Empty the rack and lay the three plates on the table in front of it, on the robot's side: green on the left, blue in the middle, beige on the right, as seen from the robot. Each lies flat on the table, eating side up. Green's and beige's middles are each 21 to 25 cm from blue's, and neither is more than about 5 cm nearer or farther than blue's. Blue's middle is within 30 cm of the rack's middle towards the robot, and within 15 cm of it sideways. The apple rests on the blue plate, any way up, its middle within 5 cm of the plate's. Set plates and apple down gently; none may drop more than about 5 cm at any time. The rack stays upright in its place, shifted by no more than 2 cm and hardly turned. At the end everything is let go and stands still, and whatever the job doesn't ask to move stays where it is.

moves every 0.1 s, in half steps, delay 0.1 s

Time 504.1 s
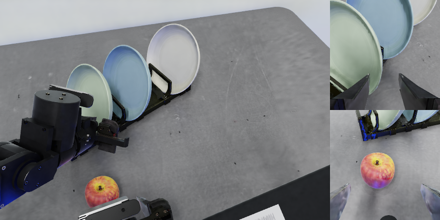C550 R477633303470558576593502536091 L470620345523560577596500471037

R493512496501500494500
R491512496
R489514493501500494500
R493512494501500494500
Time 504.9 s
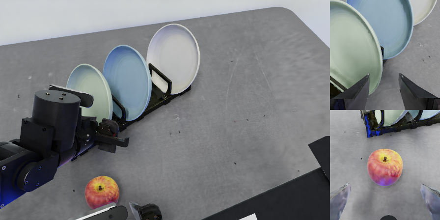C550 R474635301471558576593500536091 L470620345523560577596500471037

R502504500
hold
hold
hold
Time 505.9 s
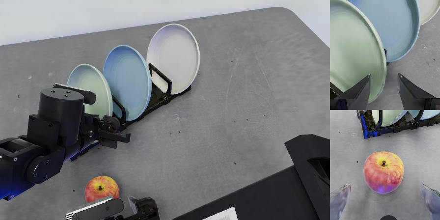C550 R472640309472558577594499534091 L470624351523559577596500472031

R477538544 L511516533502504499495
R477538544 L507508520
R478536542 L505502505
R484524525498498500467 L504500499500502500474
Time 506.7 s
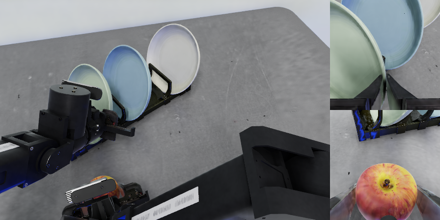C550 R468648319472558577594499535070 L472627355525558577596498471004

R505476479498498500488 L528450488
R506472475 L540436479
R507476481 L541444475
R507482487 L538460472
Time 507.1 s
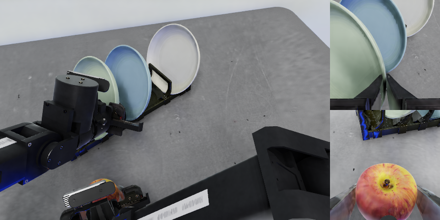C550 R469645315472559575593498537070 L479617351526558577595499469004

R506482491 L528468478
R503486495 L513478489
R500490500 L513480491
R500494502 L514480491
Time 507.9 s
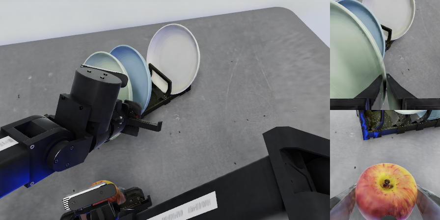C550 R469643313472559576593498536070 L485610346525559577595499470004

L510484494
L510484494
L507486498
L502488500
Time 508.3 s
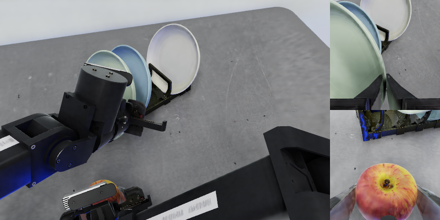C550 R469643313472559576593498536070 L487608345525559577595499470004

L500492500
L500494500
L500492500
L500494500
L500496502
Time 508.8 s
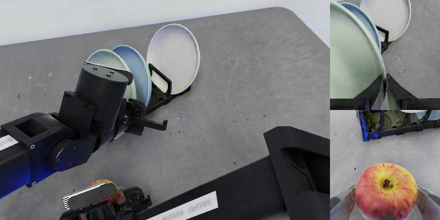C550 R469643313472559576593498536070 L487608345525559577595499470004

hold
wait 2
R527498508
R551498518
R566498526
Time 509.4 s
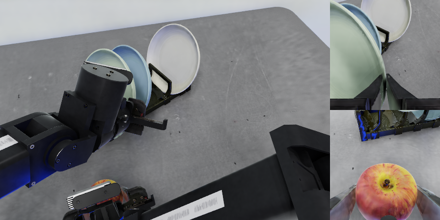C550 R474642315472558576594499535070 L487608345524559577595499470004

R566500526
R567502522 L488496474493494504497
R565502522 L473496448483490510497
R565502522498498500490 L462500433476486515497
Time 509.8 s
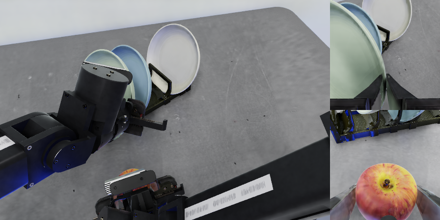C550 R488641320473558577594499534070 L485606341521562576596500473004

R564502524 L457510430473482516497
R564502524 L455520430471480518497
R563502521 L451526429469478519497
R563502521 L450532435466478521497
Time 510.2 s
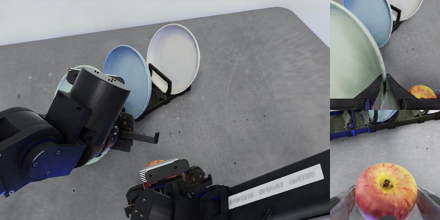C550 R502641325473558577594499533070 L479606329507574567598506483004

R565502522 L447536438464476522497
R563500521 L447544446464476522497
R563500521 L448548451465476525497
R563502521 L450554459465476525497
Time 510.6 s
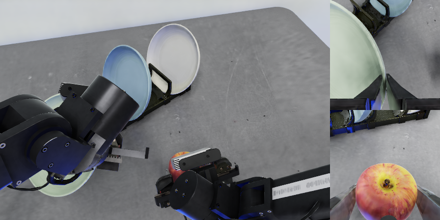C550 R515640330473558577594500533070 L471613320490586550599515494004

R563502521498496500490 L449558465465476525497
R561502521 L449564473466476523497
R561500521 L452566476466476523497
R561500521498494500490 L456566479464476520497
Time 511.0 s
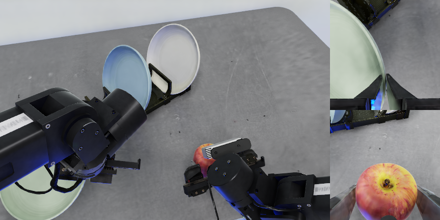C550 R529640335474558577595500531070 L464624317472591529596528504004

R559500520498492500490 L458566480464476522497
R561504519497492497490 L456566479464476522497
R559504518499492498490 L456564477464478522497
R559504518499490498490 L460564476469480519497
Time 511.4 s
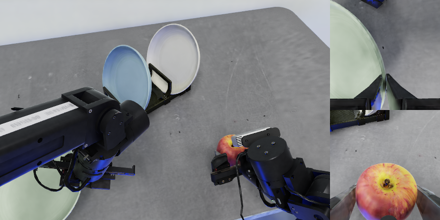C550 R543640340475558578595501530070 L458638316458591506591541511004

R557502518498490500490 L464562477471482518497
R555500517498490500490 L474558479481488512497
R555500517498488500490 L482556481487494509497
R555498519500488500490 L488536483490498506497
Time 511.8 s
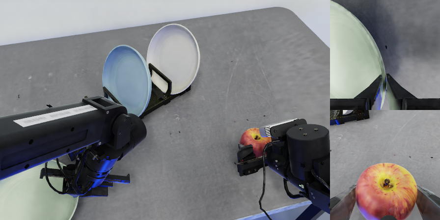C550 R557640345477559577596500529070 L454649315453588494587547513004

R553496521502488500490 L488522483492498506497
R550490524504488501490 L488508483493498504514
R551486527506488501490 L486502482492500506511
R526484519506488501490 L488502483493500504508
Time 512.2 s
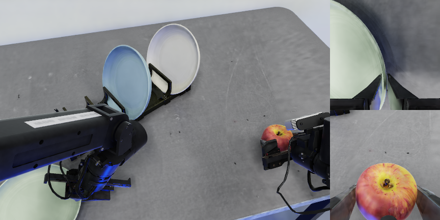C550 R570641349477561576596501528070 L455652315453588494587547513014

R521486517506488501490 L494486482492500506507
R524488518505490503490 L502474484490498506507
R528488519506492501490 L504468484490498506500
R513486513508490502490 L498478481491498504500
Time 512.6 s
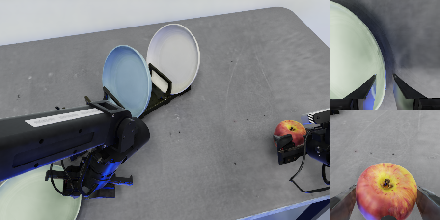C550 R577641352476561576596501529070 L456649316453588494587547513021

R509486513508490502490 L495482478491498504508
R510488511506492501490 L496480481491498504508
R509488513506492501490 L496480483491500504500
R506488510506492501490 L496482483491500504500
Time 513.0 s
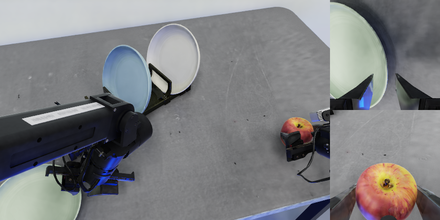C550 R581640353476560576595500530070 L457646316453588494587548513028

R504488509505492503490 L496484481491498504500
R504488509505492503490 L496484481491498504500
R504490509503492503490 L494486480491498504500
R501490506504494501490 L494486482493498504500
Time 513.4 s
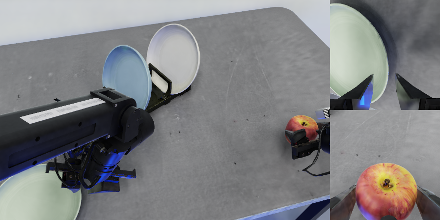C550 R584640354475560576595501531070 L458643316453588494587548513028

R495490503503494503490 L494492482493498504500
R491492502503494503490 L492496482493500504500
R491492502503494503490 L490498481491500504500
R491492502505494503490 L490498483491500504500
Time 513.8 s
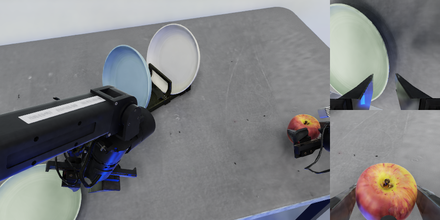C550 R584640355476560576595500530070 L458642316453588494587547513028

R491492502505492503490 L490498481490500506500
R493494502504494501490 L490498481490500506500
R495496503 L493500486493500502500
R498496501 L496500491
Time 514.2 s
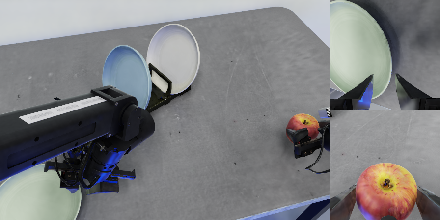C550 R584639355473559576594501533070 L457642315452587492586549512028

L497500495
hold
hold
hold
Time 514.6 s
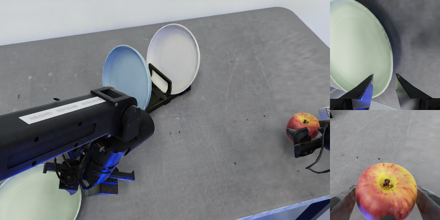C550 R583639355473559576594501533070 L457642314451587491586549512028

hold
L507500512507504498500
L515498522516510494500
L526496539525518490500
L530494548532524487500
L532496555534526486500
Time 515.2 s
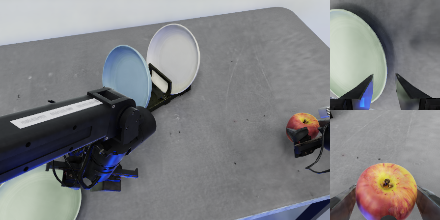C550 R583639355473559576594501533070 L460641319457590505590543509028

L534494555534526486500
L536494558534524486505
L536492556534524486505
L538492558537526484500
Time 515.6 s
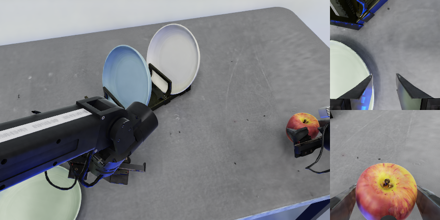C550 R583639355473558576594500533070 L466641327468591528594533502032

L538490558537526484500
L539488561537526484500
L539486561537524484500
L541484561537524482500
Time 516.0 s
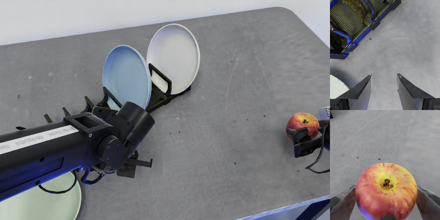C550 R583639355473558576594500533070 L471641335482585549597524493032

L541480561537524482500
L545472562537526482500
L546464564537526482500
L548454567538526480500
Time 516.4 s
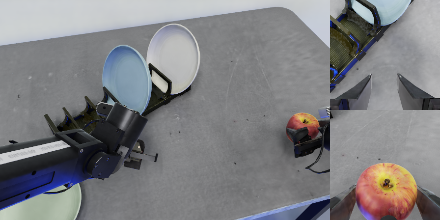C550 R583639355473559576594501533070 L477638344499575566597517482032

L548446567538526480500
L550440567538526480500
L550440565537526482500
L544444558533522483500
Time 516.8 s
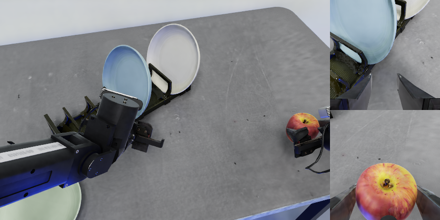C550 R583639355473559576594501533070 L485631355517560578595511470032

L539446551530520485500
L527458533521512489500
L516472518514506493500
L510480511507504496500
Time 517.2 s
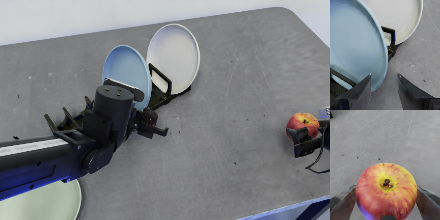C550 R583639355473559576594501533070 L488627361526551582593510465032

L508484508507502498500
L508484508505502497500
L508484508505502497500
L507488506505502497500
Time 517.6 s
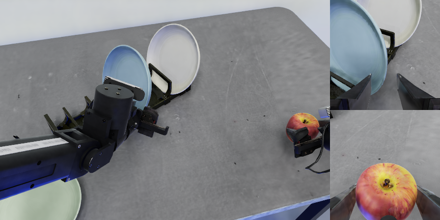C550 R583639355473559576594501533070 L489625361527549583593510464032

L504494501
L502496500
hold
hold
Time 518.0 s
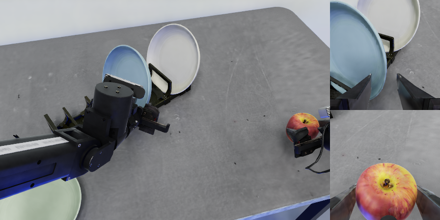C550 R583639355473559576594501533070 L490624362528548583593510464032

L506510516
L513520532
L516524543500502500494
L516520547502504499494
L509508531502502499470
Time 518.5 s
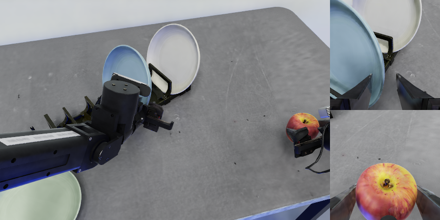C550 R583639355473559576594501533070 L493629368529548583592510462027

L501502513500500498473
L499494504500500498487
L501496502
hold
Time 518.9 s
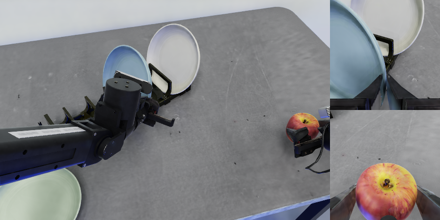C550 R583639355473559576594501533070 L493630370529548583592510462005

hold
L514472495
L528446488
L551422469
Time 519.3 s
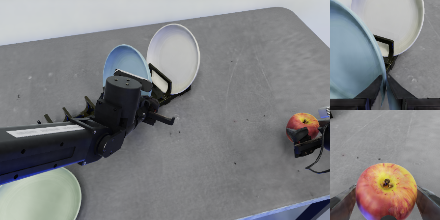C550 R583639355473559576594501533070 L495626369530549582592509462005

L563414453
L557428452
L544442461500494502497
L517470481499494504497
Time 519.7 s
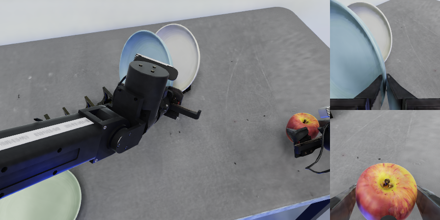C550 R583639355473559576594501533070 L508611360532548582591508459005

L499488494501494502497
L491498502501494502497
L493496502
L493498502
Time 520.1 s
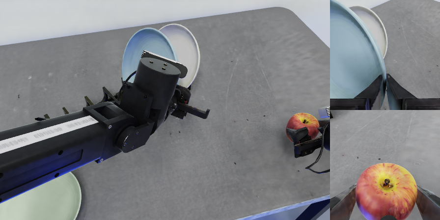C550 R583639355473559576594501533070 L508610359531549582591509460005

L493496502
L496496501
hold
hold
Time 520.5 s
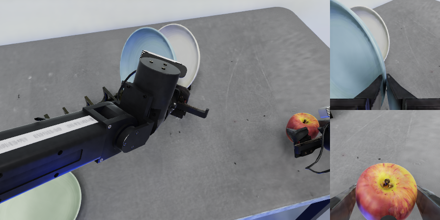C550 R583639355473559576594501533070 L507610360530548583592510462005

hold
hold
L499504485494498509497
L499508471486498517497
L497514454477498525497
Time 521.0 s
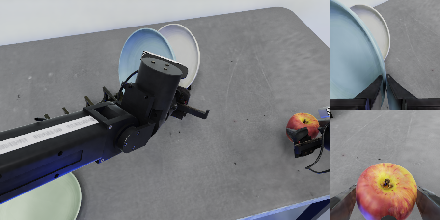C550 R583639355473559576594501533070 L508611357527552581592513462005

L493518445472496530497
L492526440469494536497
L488532439468494538497
L486540437468494538497
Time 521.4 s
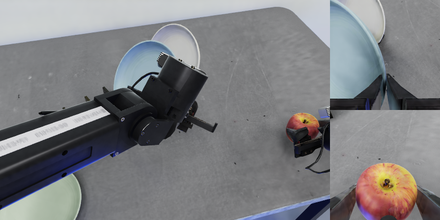C550 R583639355473559576594501533070 L508613347514569571589524460005

L484542437468492538497
L484548437468492538497
L482552438468492538497
L481556440471494536497
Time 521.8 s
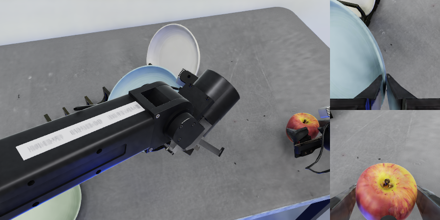C550 R583639355473559576594501533070 L507621336495582557583535457005

L481558442473494535497
L482560444474494533497
L481560448476494533497
L481562450476494533497
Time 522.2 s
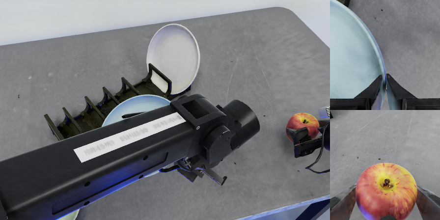C550 R583639355473559576594501533070 L506632326478588543577543453004

L483562449476494531497
L483564453479494528497
L484564457479496526497
L486562472486496517497
